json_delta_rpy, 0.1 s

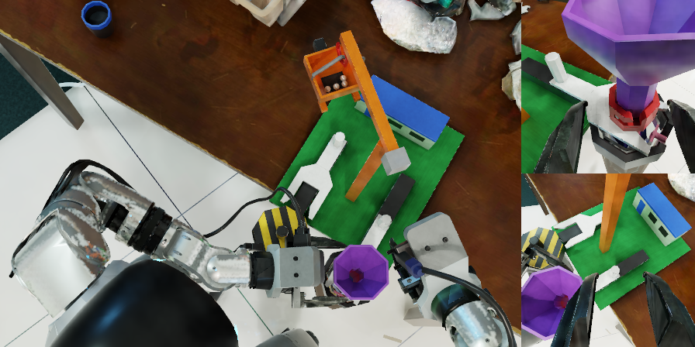R 287 -121 186, 38 69 -62, 91 -41 10, 35. L 218 -91 62, 64 -72 -26, -75 -66 -2, 64. Camera 82 -61 987, 18 16 -97, 66 -75 0

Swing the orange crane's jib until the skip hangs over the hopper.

{"right": {"position": {"x": -3.9, "y": 20.4, "z": 15.7}, "rotation": {"roll": -3.4, "pitch": -5.7, "yaw": 1.5}, "grip": 0.57}, "left": {"position": {"x": -4.6, "y": 22.0, "z": 15.6}, "rotation": {"roll": 0.1, "pitch": -0.4, "yaw": -0.6}}}
